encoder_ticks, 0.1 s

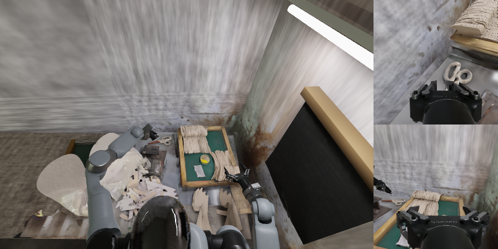R joints -104 58 70 133 42 -33 -22, 425 -346 272, 93 25 -27, 26 -97 0, 102. L joints 162 64 -92 -46 -74 19 23, 790 150 85, 54 -35 -77, -74 -62 -24, 24. Camera -69 -49 1231, 65 -3 -76, -2 -100 2
863,2707,2843,3557,2522,1677,1798,102,3886,2772,1003,1529,1204,2267,2314,24

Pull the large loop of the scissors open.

863,2707,2843,3557,2522,1677,1798,102,3887,2776,1008,1532,1199,2265,2310,25
